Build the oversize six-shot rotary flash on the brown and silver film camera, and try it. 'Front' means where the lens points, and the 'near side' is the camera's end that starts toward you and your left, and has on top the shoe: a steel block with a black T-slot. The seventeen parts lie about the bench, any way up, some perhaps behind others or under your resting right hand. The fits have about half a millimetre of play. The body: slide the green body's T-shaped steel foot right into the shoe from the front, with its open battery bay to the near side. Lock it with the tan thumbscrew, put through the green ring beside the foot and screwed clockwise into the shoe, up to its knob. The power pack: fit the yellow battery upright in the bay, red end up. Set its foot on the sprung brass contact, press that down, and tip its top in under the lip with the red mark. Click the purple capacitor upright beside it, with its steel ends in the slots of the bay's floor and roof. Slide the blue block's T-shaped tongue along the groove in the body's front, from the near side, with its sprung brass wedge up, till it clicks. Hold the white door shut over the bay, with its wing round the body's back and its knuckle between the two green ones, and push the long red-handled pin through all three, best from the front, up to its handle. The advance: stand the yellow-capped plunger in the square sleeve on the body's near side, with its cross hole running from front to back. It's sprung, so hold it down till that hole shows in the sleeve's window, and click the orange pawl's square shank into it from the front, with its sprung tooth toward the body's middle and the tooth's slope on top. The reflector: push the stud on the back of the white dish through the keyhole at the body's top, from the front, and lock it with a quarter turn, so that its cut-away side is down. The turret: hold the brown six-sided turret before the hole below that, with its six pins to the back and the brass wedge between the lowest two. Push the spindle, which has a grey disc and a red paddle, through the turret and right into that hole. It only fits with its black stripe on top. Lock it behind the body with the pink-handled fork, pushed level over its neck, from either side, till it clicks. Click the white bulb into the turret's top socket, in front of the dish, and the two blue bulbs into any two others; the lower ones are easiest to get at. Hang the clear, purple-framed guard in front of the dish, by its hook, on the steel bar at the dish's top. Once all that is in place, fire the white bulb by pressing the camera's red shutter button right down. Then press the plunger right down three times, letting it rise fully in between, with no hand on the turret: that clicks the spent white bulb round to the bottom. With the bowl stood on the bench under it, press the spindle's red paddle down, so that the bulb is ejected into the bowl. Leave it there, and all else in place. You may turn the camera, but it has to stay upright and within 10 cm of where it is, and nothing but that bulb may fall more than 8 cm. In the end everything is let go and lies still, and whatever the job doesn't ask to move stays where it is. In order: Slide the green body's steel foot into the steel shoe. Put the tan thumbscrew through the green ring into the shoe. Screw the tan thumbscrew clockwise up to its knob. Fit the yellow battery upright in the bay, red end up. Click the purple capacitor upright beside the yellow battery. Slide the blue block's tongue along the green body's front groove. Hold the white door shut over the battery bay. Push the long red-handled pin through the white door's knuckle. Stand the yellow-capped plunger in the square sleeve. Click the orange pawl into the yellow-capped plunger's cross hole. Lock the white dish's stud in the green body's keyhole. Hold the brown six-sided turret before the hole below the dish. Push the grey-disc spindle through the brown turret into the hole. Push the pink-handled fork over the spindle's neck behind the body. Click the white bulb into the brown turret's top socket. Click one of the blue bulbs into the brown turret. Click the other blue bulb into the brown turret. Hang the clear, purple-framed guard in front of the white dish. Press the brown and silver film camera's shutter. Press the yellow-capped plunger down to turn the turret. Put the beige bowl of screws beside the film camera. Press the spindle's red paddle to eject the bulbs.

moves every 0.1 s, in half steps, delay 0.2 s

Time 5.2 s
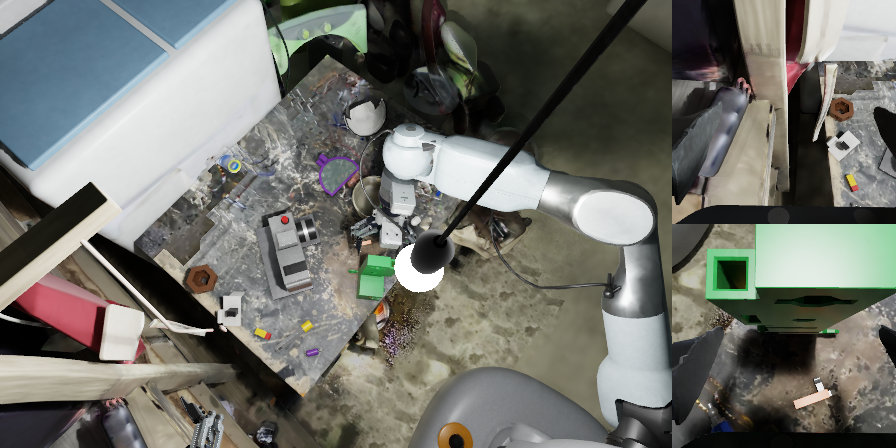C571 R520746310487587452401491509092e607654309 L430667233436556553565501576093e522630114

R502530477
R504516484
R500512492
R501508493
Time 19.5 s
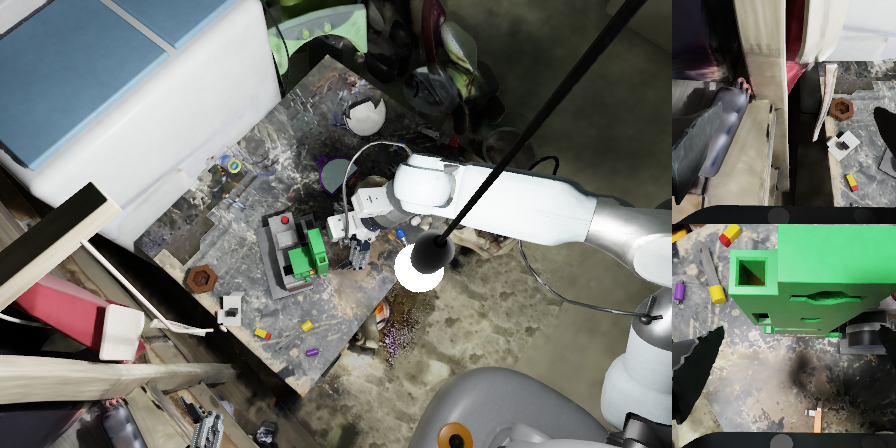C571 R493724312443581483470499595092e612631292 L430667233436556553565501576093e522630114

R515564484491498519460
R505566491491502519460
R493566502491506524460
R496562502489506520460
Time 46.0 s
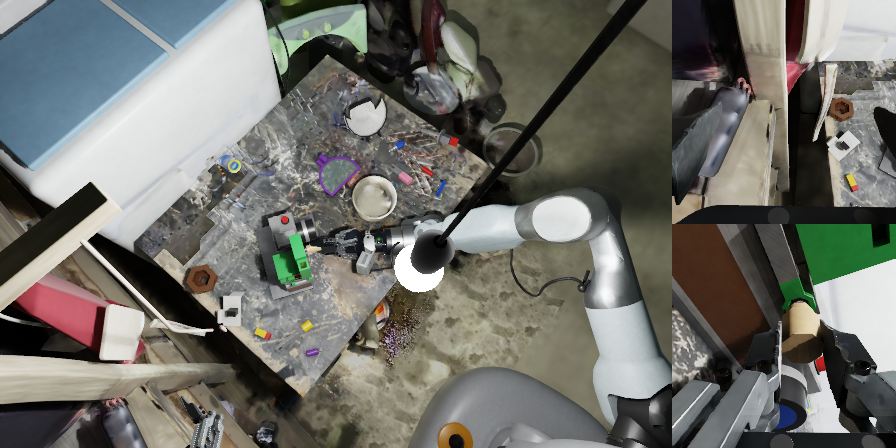C571 R480753323401510495488409540023e605671315 L430667233436556553565501576093e522630114

R499498499464500488490
R497498497464500488490e534508510
R499498499464498488490e540518513
R499498499463500490490
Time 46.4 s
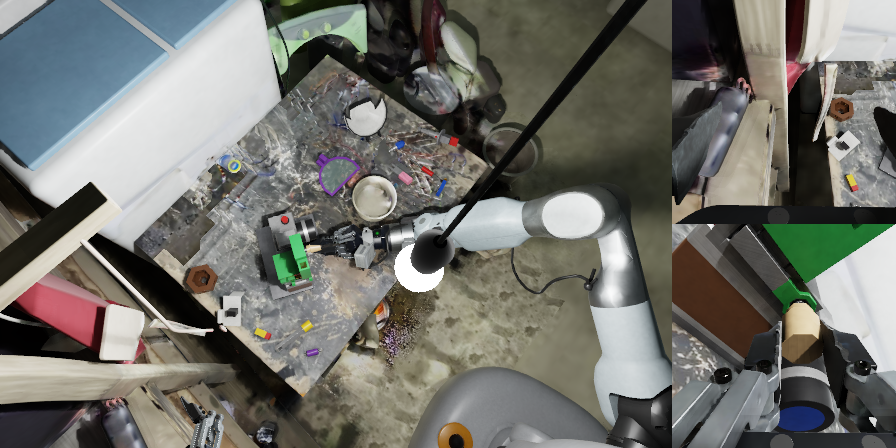C571 R480753322402518490480427565023e610670316 L430667233436556553565501576093e522630114

R497498500463500490490
R499498499463500490490e531526510
R499498499480500495490e529524510
hold
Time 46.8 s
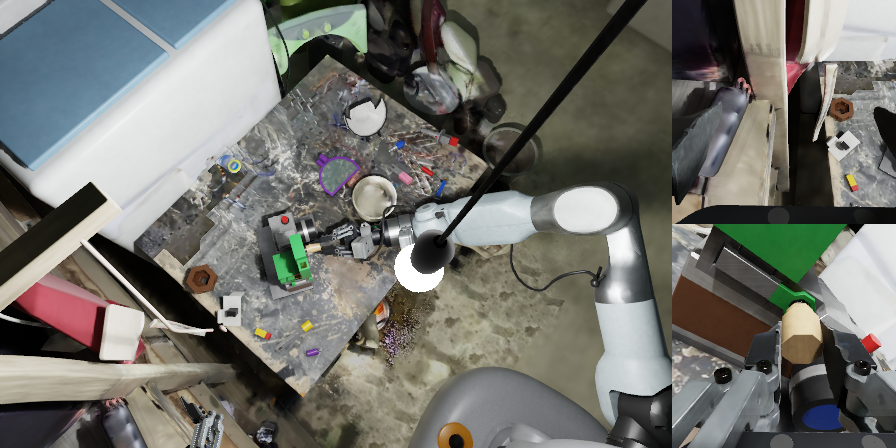C571 R480753322404522485475446580023e615672318 L430667233436556553565501576093e522630114

hold
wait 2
R499498499484498496490
R499498499469498490490
R497498500464500488490
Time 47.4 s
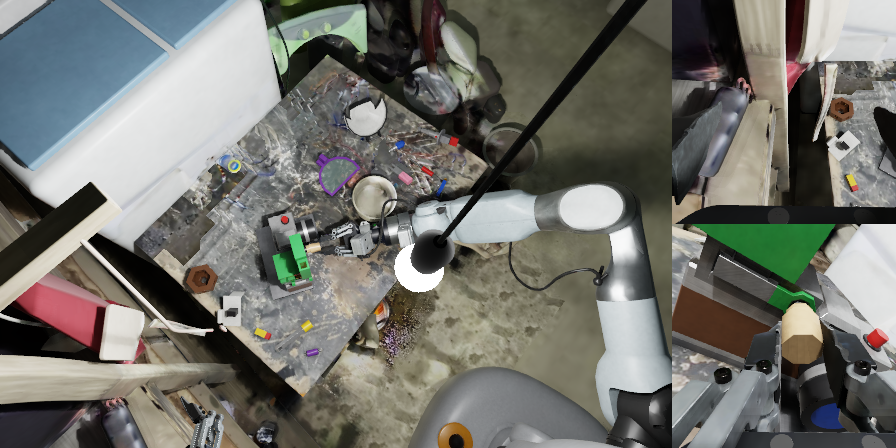C571 R480753322404523484475453584023e618675319 L430667233436556553565501576093e522630114

R497498500463500490490e522532509
R497498500464500491490e522536509
R497498500463500490490
R499498499463500490490
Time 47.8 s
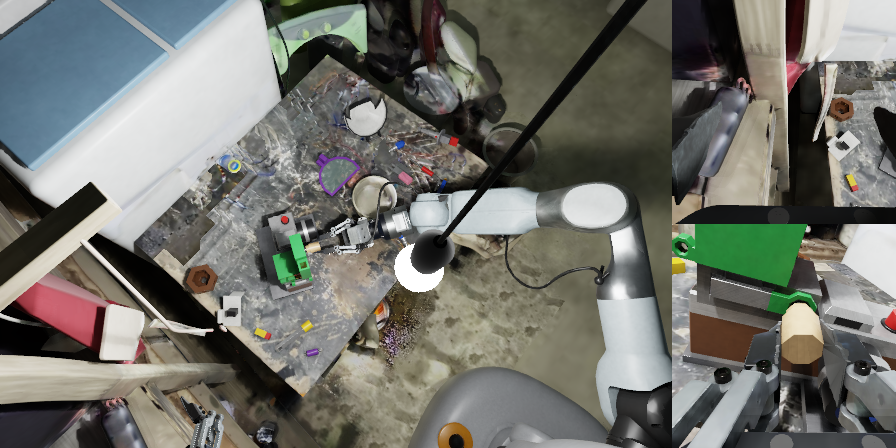C571 R480753322406525477472479594023e620679320 L430667233436556553565501576093e522630114

R497498500464500488490
R497498500464500488490
R497498500463500490490
R497498500464500491490
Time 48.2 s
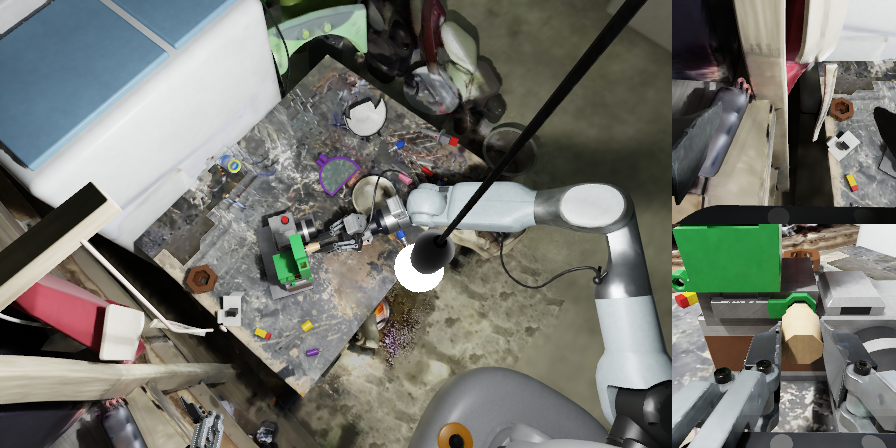C571 R480753322408526469471512595023e620683321 L430667233436556553565501576093e522630114

R497498500464500491490
R497498500463500490490
R497498500464500488490
R497498500464500488490
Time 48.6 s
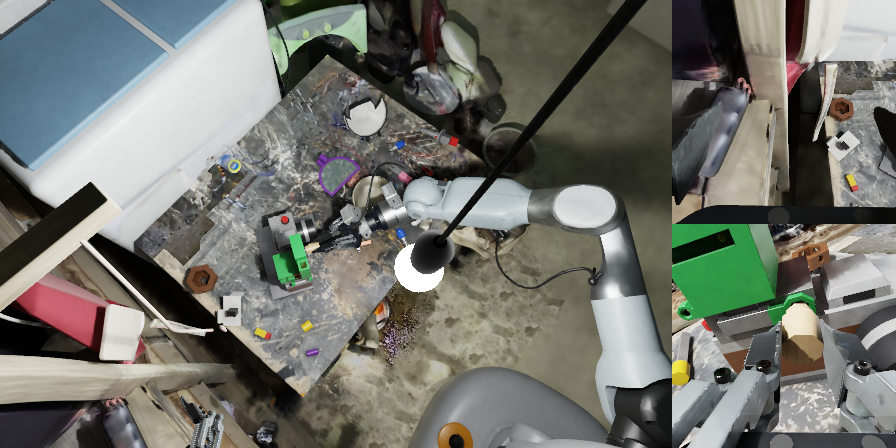C571 R480753322410524463474539588023e618686321 L430667233436556553565501576093e522630114

R497498500463500490490
R497500500464500491490
R497500500464500491490
R499500501463500490490
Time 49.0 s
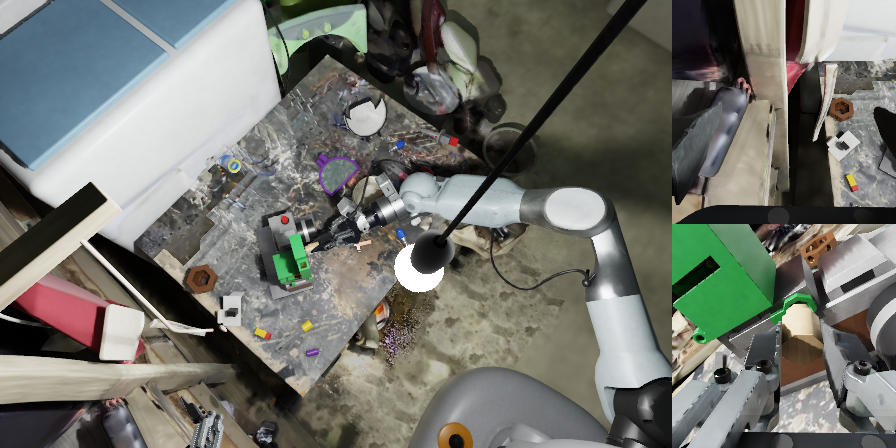C571 R479753322412520458477560576023e615689321 L430667233436556553565501576093e522630114

R499498501464500488490
R497498500464500488490
R497500500463500490490
R497500500463500490490
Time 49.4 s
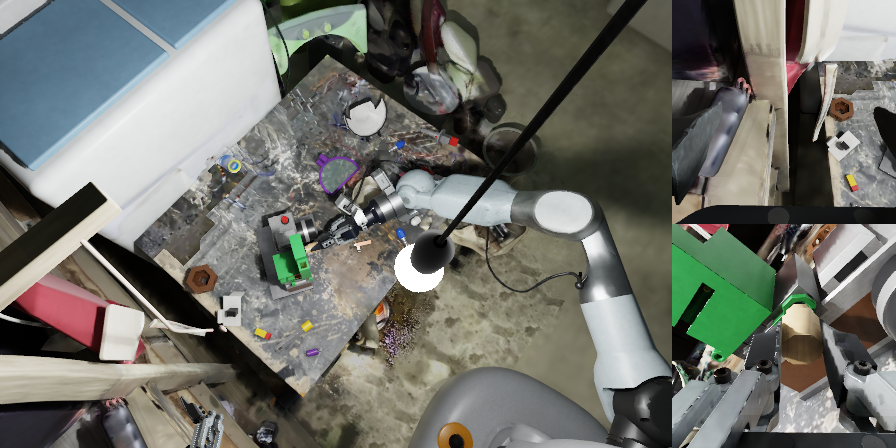C571 R479753322413515452484583554023e612694320 L430667233436556553565501576093e522630114

R499500501463500490490
R499498501463500490490
R497500500463500490490
R499500501480500495516
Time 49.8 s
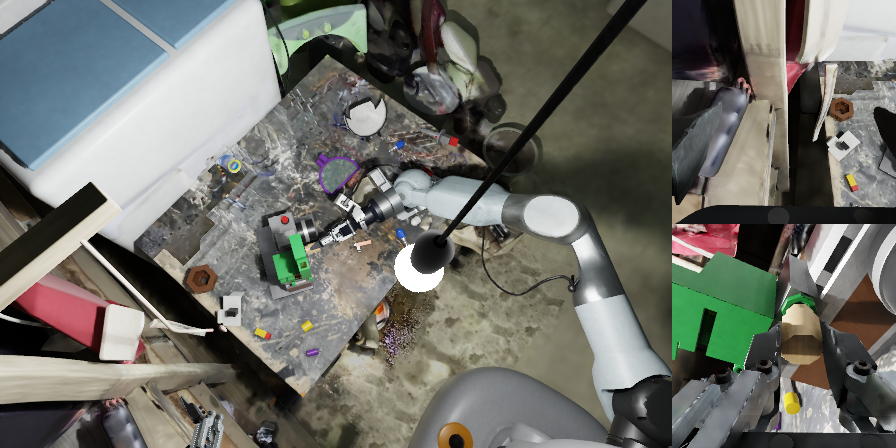C571 R479753322414509449490594532023e609697319 L430667233436556553565501576093e522630114

R500500500496500499516
R500498500500500500513
R500498500500500500506
hold
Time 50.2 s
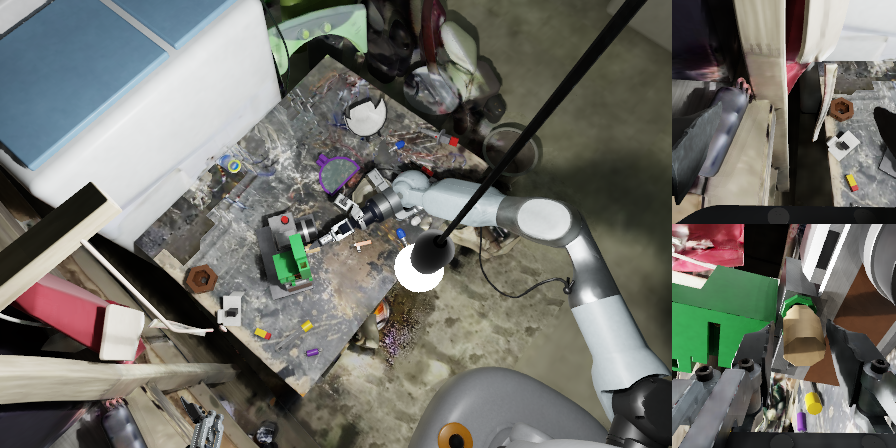C571 R479753322414506449493597524036e608699319 L430667233436556553565501576093e522630114

hold
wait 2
R500500500516500504500
R500500500530500509500
R501496501536500512500e504470501
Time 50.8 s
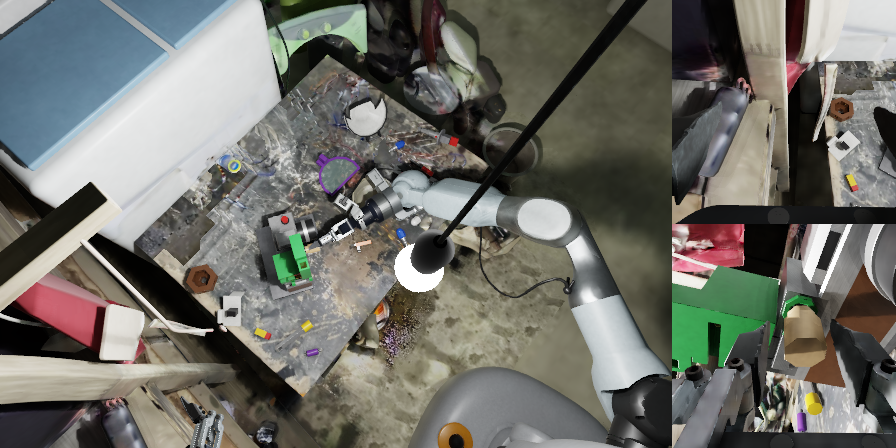C571 R479753322414508449492596528038e608698319 L430667233436556553565501576093e522630114

R501500499536500512500e506468503
R503502497537498510500
R503502497536500509500
R503498500536500512500
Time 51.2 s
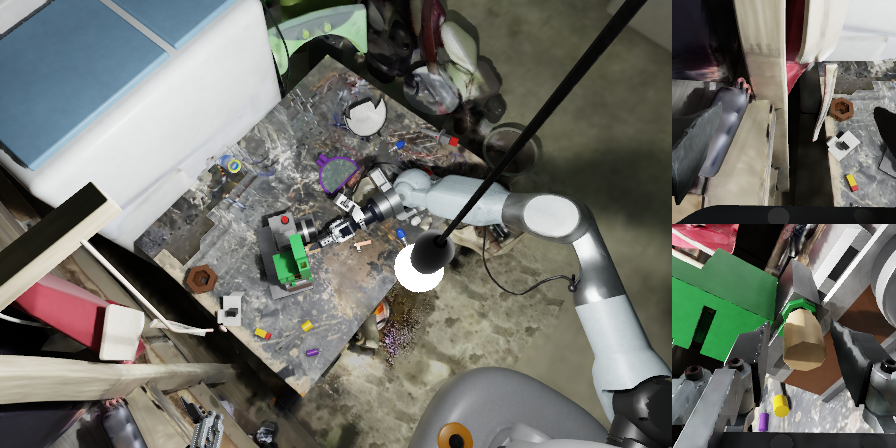C571 R479753322414514451484584552038e610693320 L430667233436556553565501576093e522630114

R503498497536500512500
R500502497534500510500
R501498496534500510500
R503500497536500512500
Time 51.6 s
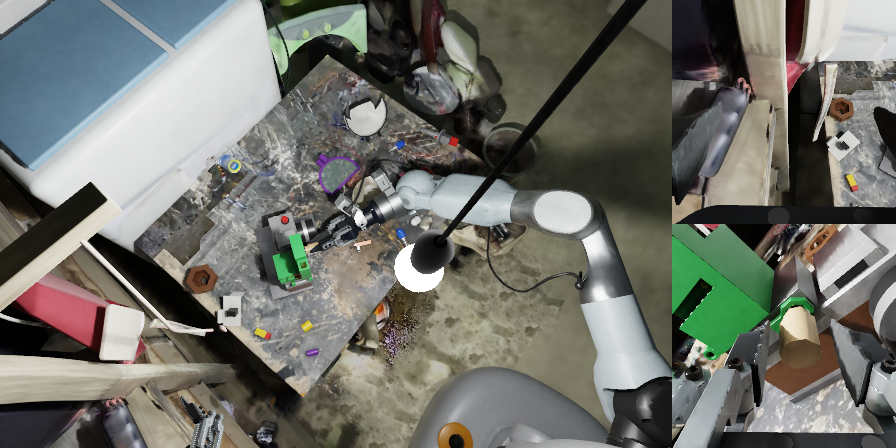C571 R479753322412519456478566572038e613689320 L430667233436556553565501576093e522630114

R503498497536498512500
R503500497536498509500
R501498499534500510500
R501498496536500512500
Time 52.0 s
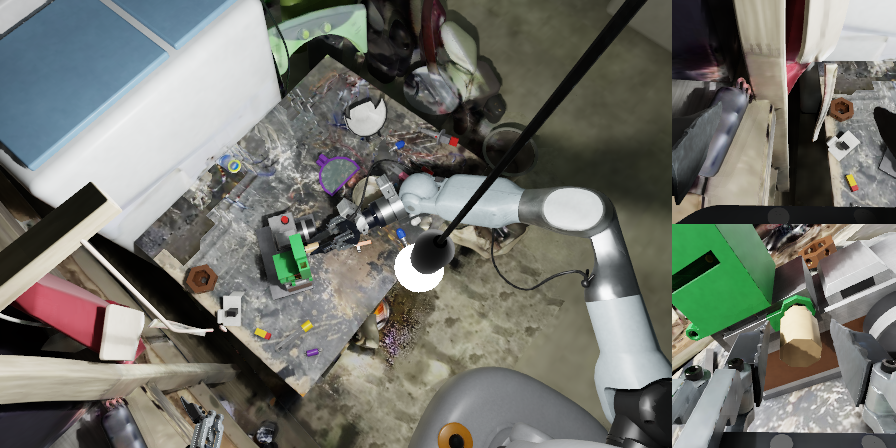C571 R479753322411523461474542587038e615685320 L430667233436556553565501576093e522630114

R503502494534500510500
R501500496534500510500
R503500497536500512500
R503500497536500512500
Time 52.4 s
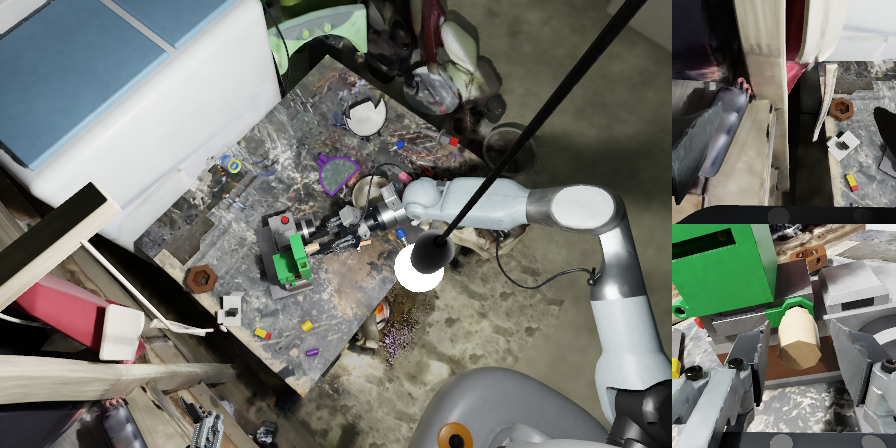C571 R479753323408525469472512595038e617681320 L430667233436556553565501576093e522630114

R504500496534498510500
R503500494520498505500
R501500496
Re504506501
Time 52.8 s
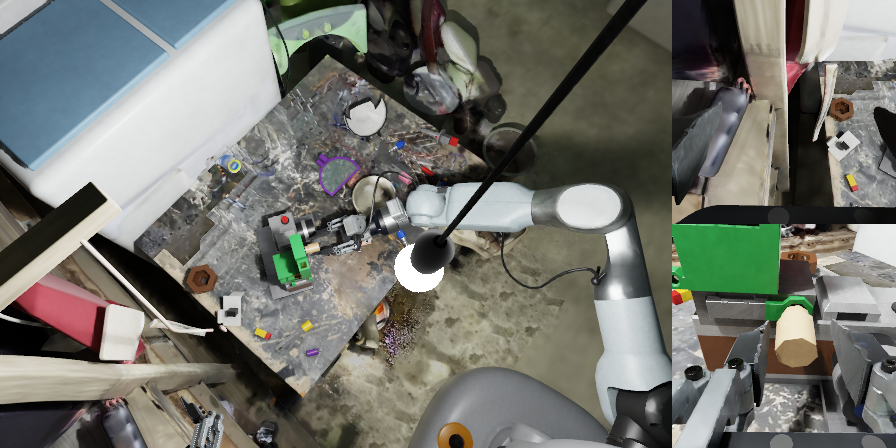C571 R479753322407526474471493595038e618679320 L430667233436556553565501576093e522630114

Re506508503
hold
R501506499
R501504499
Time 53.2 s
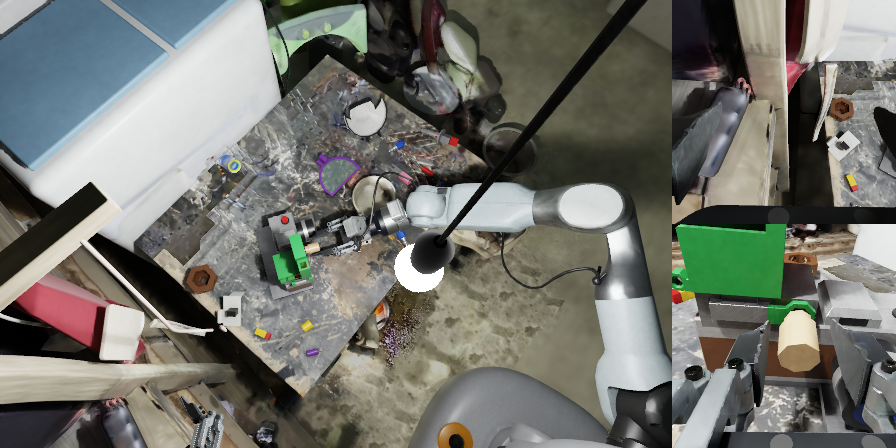C571 R479752322407525474471492595038e618679320 L430667233436556553565501576093e522630114

R501504499
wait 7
R500500500514500505500
R501500501530500509500
R500498497534500510500
R500496494536500512500
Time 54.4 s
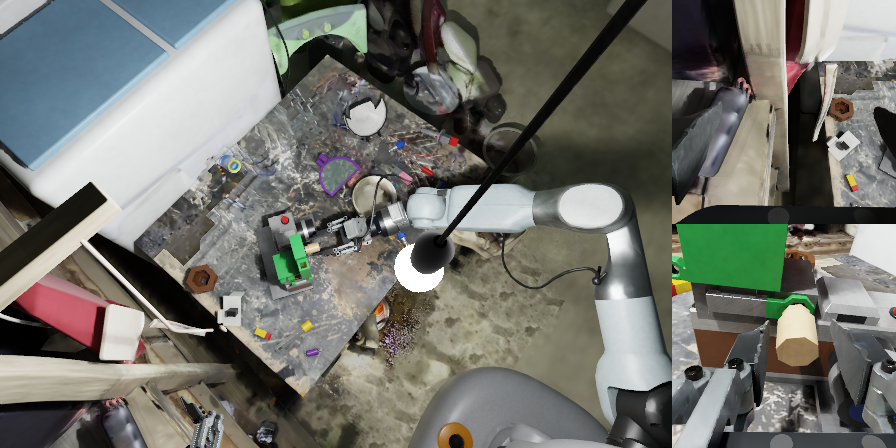C571 R479753323406526477472481594038e619679320 L430667233436556553565501576093e522630114

R500498494536498512500e510504501
R500500494534498510500e516512504
R500496500533502512500
R501498496533500512500
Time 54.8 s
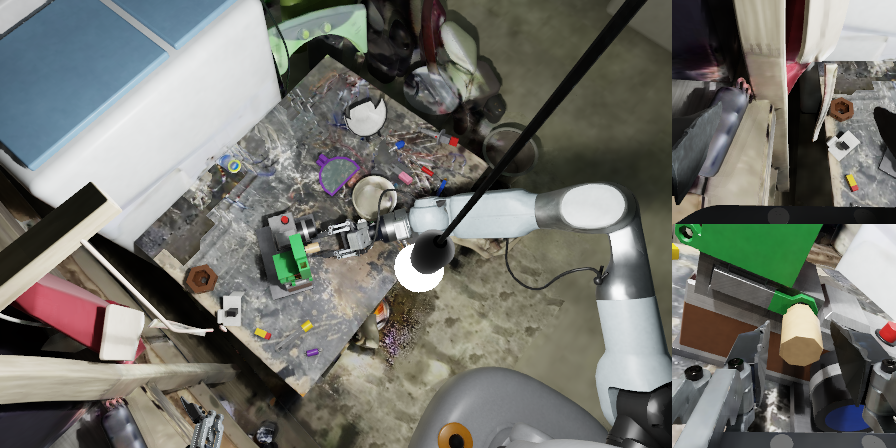C571 R479753323404523483474454585038e619677320 L430667233436556553565501576093e522630114

R501502496534498510500
R500500497534500510500
R500498497534500510500e506512503
R498500496534500510500e507516504
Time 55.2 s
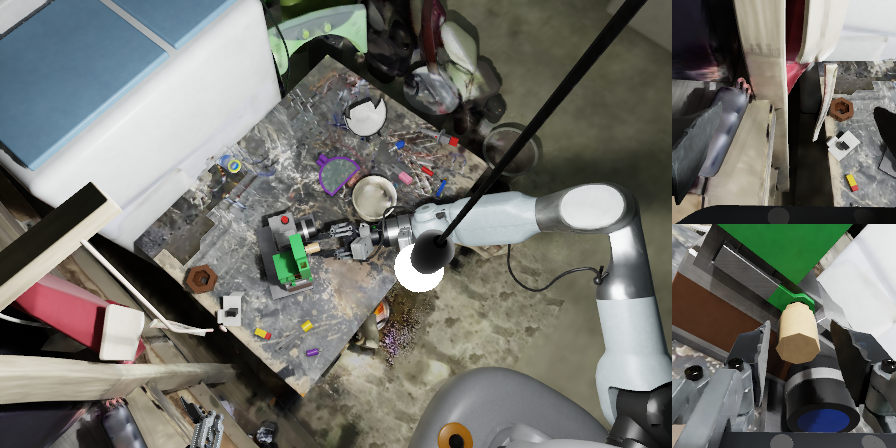C571 R479753323402519489479432571038e619678320 L430667233436556553565501576093e522630114

R499500501534500510500
R500502497534500510500
R501502499519500506492
R501506496503500500492
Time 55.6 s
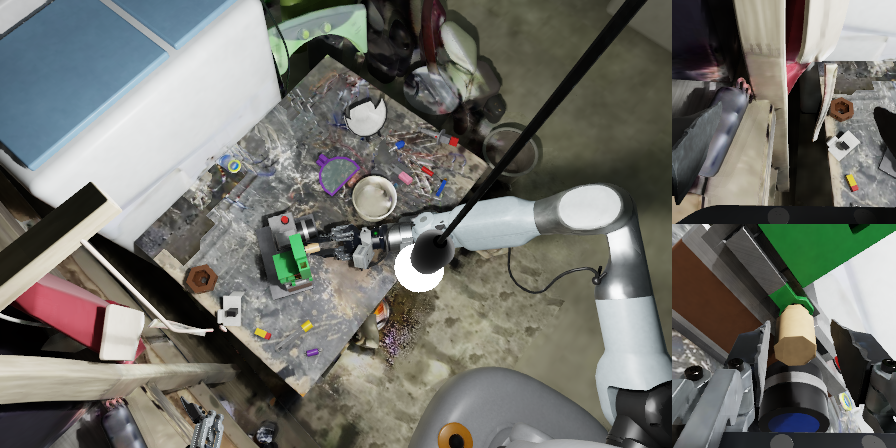C571 R479751323401513493485415550038e619680320 L430667233436556553565501576093e522630114

R500502500500500500484
R499500499500500500484
R500500500501500499484
R500500500500500500486
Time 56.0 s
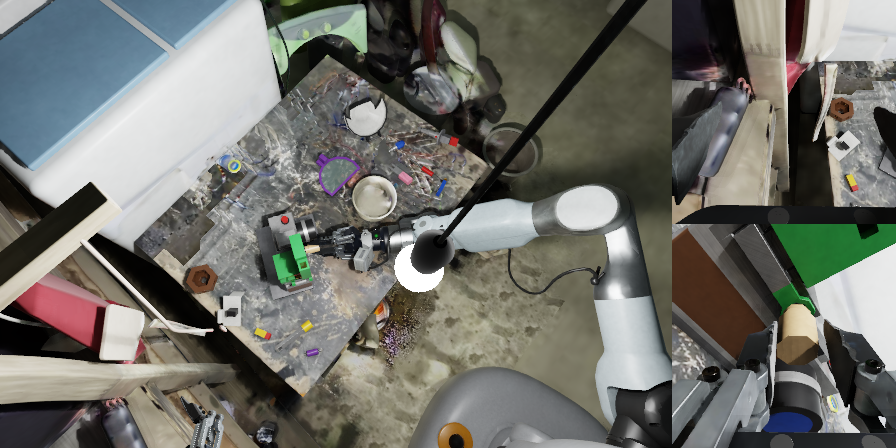C571 R479753322401513493485414549023e619680320 L430667233436556553565501576093e522630114

R500498500500500500486
R500498500500500500492
R500500500500500500492
R500500500484500496492
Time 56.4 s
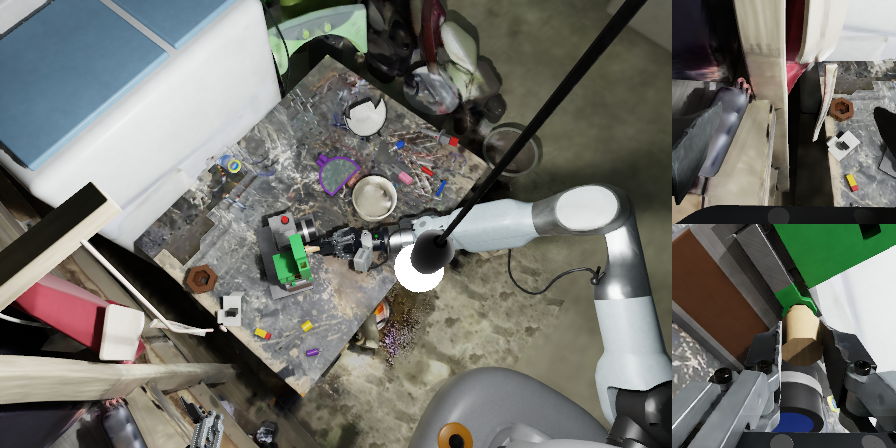C571 R479753322401513493485414549023e619680320 L430667233436556553565501576093e522630114

R500500500469500490490
R500498500464498488490
R499498501464498488490
R499498501464500488490
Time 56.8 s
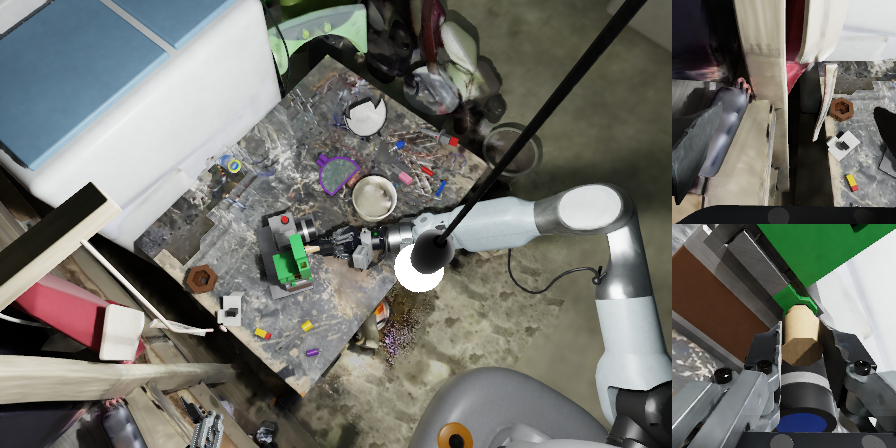C571 R479753322402517491481425564023e620680320 L430667233436556553565501576093e522630114

R499498501466500490490
R500498500466498490490e516516504
R500500500464498488490e516520504
R499498501463500490490
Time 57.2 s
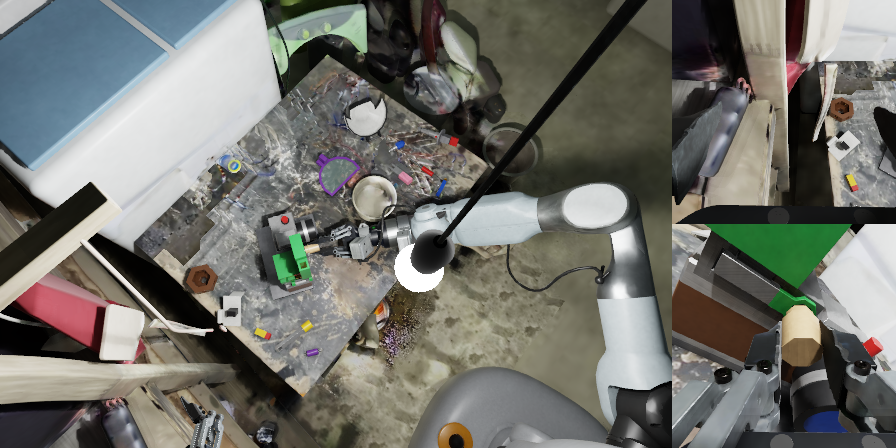C571 R479753322404522485475447581023e621680320 L430667233436556553565501576093e522630114

R499500501463500490490
R499500501464500488490
R499500501466500490490
R499500501466500490490
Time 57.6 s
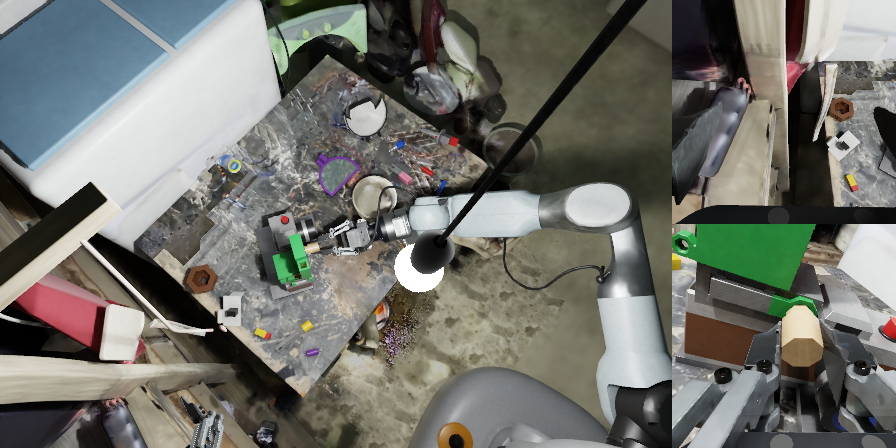C571 R479753322405525479472474592023e623683321 L430667233436556553565501576093e522630114

R499500501463498490490
R499500501463498490490
R499500501464500488490
R500500500464500488490
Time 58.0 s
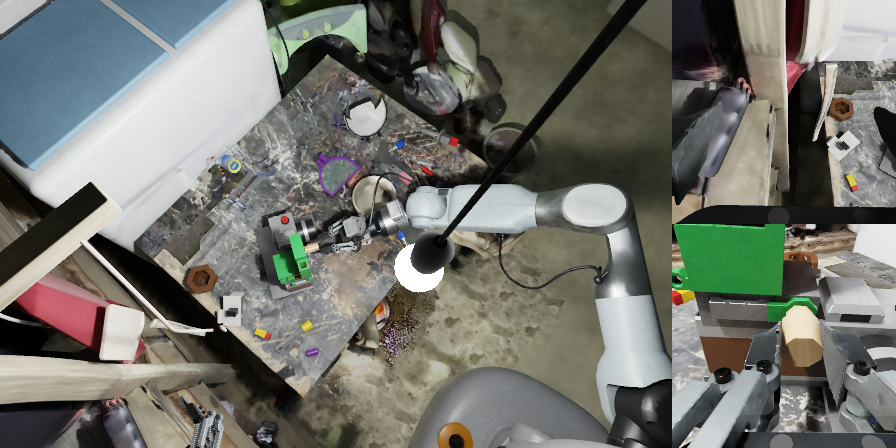C571 R479753322407525472471502596023e622685321 L430667233436556553565501576093e522630114

R500500500464500488490
R500500500463498490490
R500500500463498490490
R500500500464500488490
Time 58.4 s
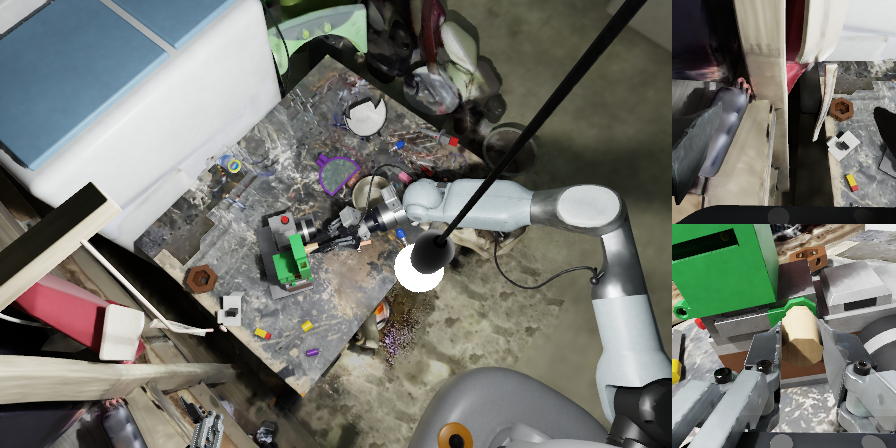C571 R479753322409524465473530591023e620688321 L430667233436556553565501576093e522630114

R500500500464500488490
R500500500463498490490
R500500500463498490490
R500500500463498490490
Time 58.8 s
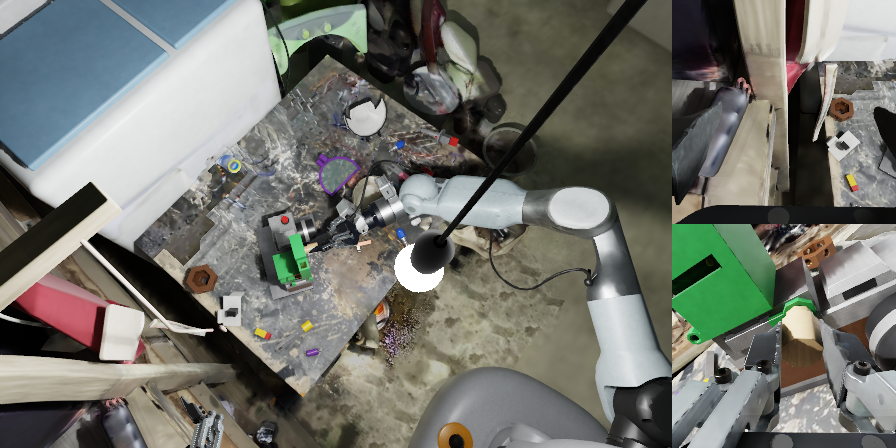C571 R478753322411521459477556580023e617691321 L430667233436556553565501576093e522630114

R500500500463500490490
R500500500463500490490
R500500500464498488490
R500500500464498488490
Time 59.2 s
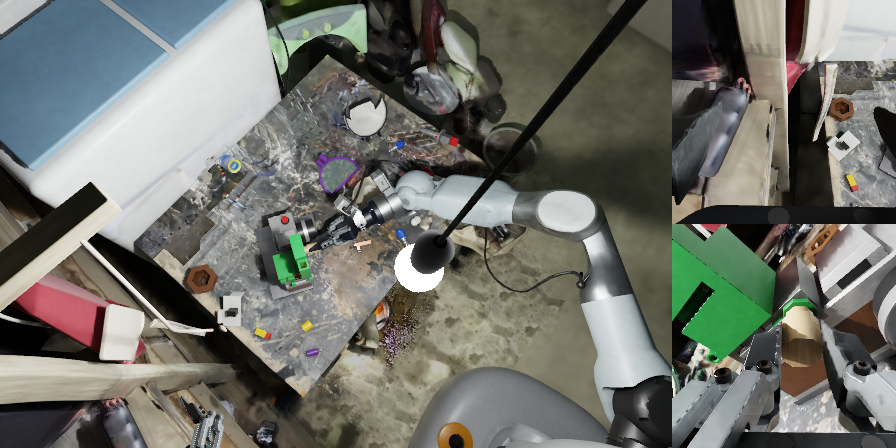C571 R478753322413516453483579559023e613695320 L430667233436556553565501576093e522630114

R500500500463500490490
R501500499463500490490
R500500497461500488490
R500500497476498494490
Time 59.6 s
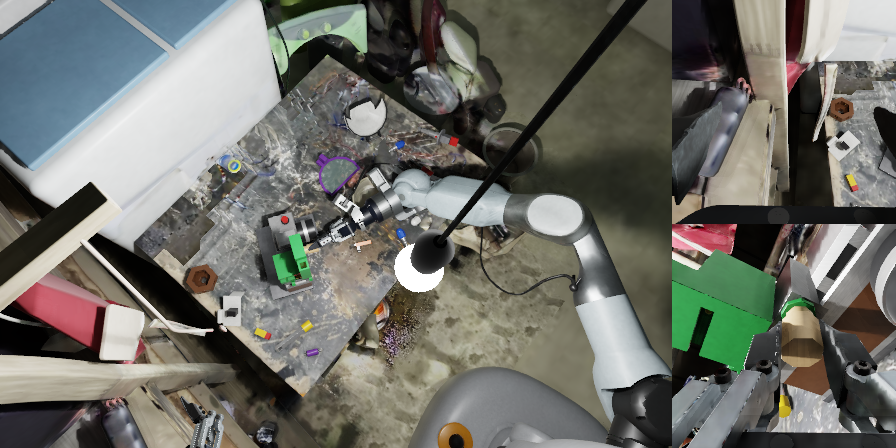C571 R478753322414511450489591539023e610698320 L430667233436556553565501576093e522630114

R500500497493498499490e486496498
Re491490497
hold
hold
